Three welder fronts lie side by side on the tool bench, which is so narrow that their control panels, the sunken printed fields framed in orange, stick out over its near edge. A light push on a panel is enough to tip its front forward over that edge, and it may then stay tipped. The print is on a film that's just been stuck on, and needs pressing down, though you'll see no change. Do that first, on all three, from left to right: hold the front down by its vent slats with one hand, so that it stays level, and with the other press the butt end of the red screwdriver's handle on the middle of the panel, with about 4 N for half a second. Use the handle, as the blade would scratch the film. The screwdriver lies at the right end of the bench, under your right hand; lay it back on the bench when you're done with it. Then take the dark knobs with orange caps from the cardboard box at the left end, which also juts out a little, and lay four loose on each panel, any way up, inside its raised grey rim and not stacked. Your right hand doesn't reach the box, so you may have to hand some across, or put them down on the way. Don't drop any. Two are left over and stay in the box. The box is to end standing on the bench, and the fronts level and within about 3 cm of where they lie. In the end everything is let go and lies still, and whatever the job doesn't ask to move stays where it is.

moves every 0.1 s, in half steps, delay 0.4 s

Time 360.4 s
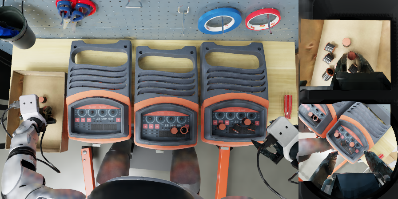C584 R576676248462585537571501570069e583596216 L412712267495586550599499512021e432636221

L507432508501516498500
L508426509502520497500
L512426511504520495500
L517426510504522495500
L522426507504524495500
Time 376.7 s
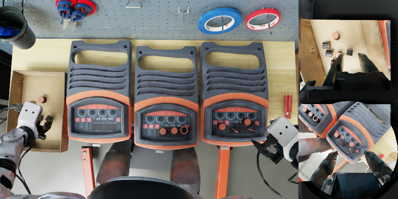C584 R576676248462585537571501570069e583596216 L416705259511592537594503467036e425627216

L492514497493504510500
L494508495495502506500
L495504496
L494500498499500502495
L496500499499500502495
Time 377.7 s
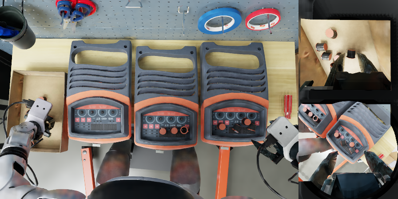C584 R576676248462585537571501570069e583596216 L414711258503596528592508461030e428631221

L500500503500500500493
L499500502500500500493
L499500502500500500495
L497500500500500500506
L499490502
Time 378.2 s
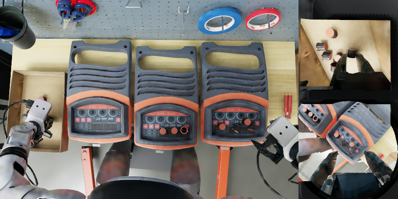C584 R576676248462585537571501570069e583596216 L414711258503596528592509461022e428631221

L498480503
L500464507
L500452513
L502440511503504500500
L506434509505508496500
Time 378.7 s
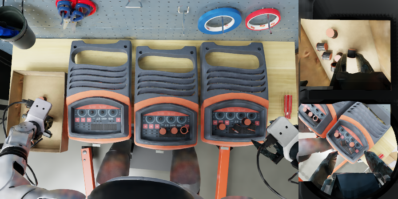C584 R576676248462585537571501570069e583596216 L414710257503596527591508460022e427629221

L506428509506510495500
L510426513508510493500
L518426513509510492500
L525428514510512490500
L552444511513514490500
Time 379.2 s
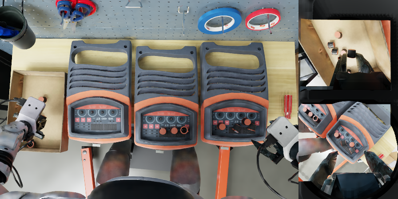C584 R576676248462585537571501570069e583596216 L412699257503596527590509457022e423620219

L573458512514516491500
L573472512512512491500
L576482509510510493500
L580490503510510493500
L575494496508512493500
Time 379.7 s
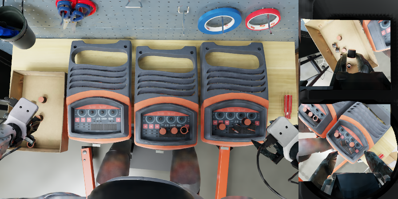C584 R576676248462585537571501570069e583596216 L418685256510595530585508447022e420605218

L575494496506512495500
L578496493505512496500
L573498490505512496500
L574500485504514498500
L578500483504514498500
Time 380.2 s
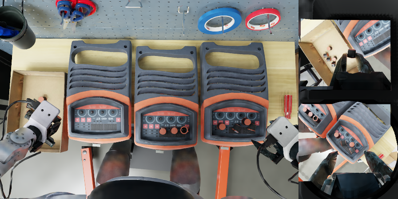C584 R576676248462585537571501570069e583596216 L434683257517592534581507441022e420603218

L574498485502514497500
L573500480502514497500
L577500480502514497500
L573500482502514497500
L570500480501514498500
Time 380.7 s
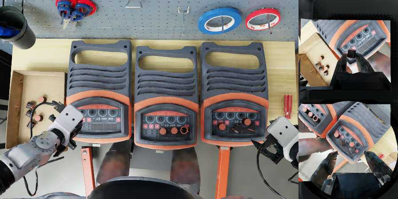C584 R576676248462585537571501570069e583596216 L449683255522590537576507436022e420608217

L574500478503514500500
L573498480504514498500
L571498478503516500500
L574498478504516498500
L573498480502514497500
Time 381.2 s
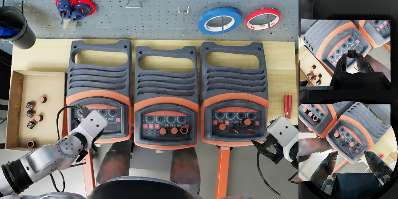C584 R576676248462585537571501570069e583596216 L467683253529588538570507429022e423620217

L567500478501514498500
L562498481501514498500
L556498482501514498500
L539500484501510498500
L531500486501508498500
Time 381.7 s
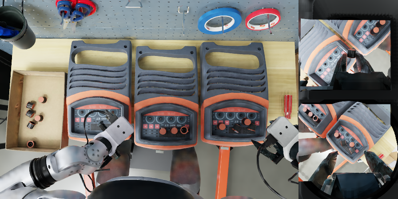C584 R576676248462585537571501570069e583596216 L481683251533586538564509424022e429633219

L528498489501506498500
L532496491501506498500
L526498492501506498500
L523498492501506498500e512506511
L522498491500506497500
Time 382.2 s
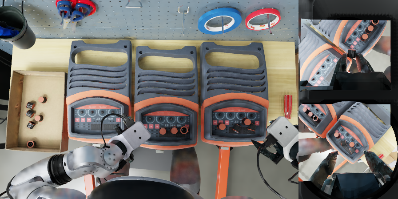C584 R576676248462585537571501570069e583596216 L492683249537585537559509420022e436641222

L526496489499506494500
L526496489499504494500
L520496493
L512496497
L508496496
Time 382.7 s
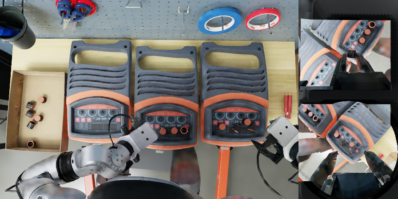C584 R576676248462585537571501570069e583596216 L495683249537585538557511418022e439643224

L508494496
L508494496
L508494496
L508494496
L510494497
L508494496
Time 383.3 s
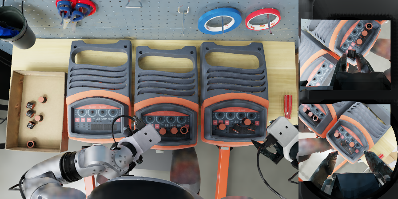C584 R576676248462585537571501570069e583596216 L497683248538585537557510418022e441644224

L508494496
L508494496
L508494496
L508494496
L508494496
L508494496
L508494496
L507496498
L506498499
L506498499
L504498498
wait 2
L503498500
L503498500
hold
L517518510
L533536522
L524546521
L507544510
L499534504
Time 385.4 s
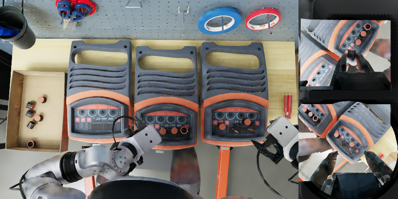C584 R576676248462585537571501570069e583596216 L499683248540584536556509417022e442644224

L499526504
L498518503
L498514503
L498510503
L496506502
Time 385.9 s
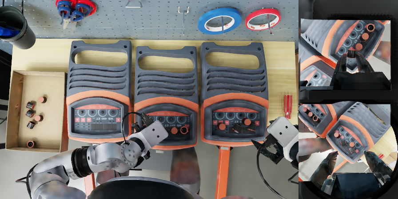C584 R576676248462585537571501570069e583596216 L502690250540584536556509418022e444645226

L496504502500500503514
L498502503500500503511
L496502502500500503506
L496502502
hold
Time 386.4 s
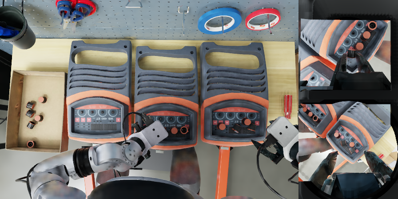C584 R576676248462585537571501570069e583596216 L502692250540584536556509418026e444645226

hold
L496492502
L494484501
L497470498
L494464495
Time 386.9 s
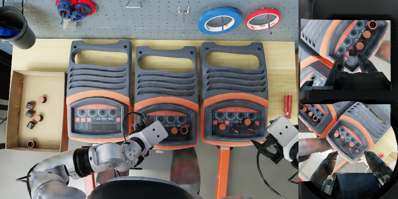C584 R576676248462585537571501570069e583596216 L502693250540584536555509417032e444645226

L465466496498496499500
L440470500497492500500
L442478504497492500500
L448482506495484496500
L435492506494476498500
